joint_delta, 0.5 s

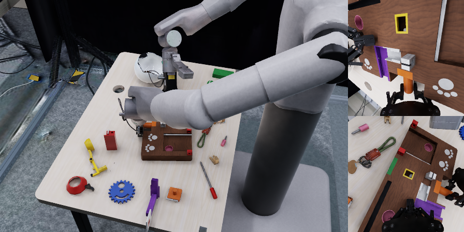R joints 51 22 -85 -49 1 -27 52, 405 -61 42, -16 56 -82, 78 57 24, 0. L joints -63 18 110 -49 30 -26 -14, 496 35 22, 18 -49 -85, -19 83 -52, 22. Camera 167 853 984, 17 -67 -72, -97 -24 0

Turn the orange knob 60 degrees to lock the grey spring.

R499500499501500501502501 L525522495515531495607512
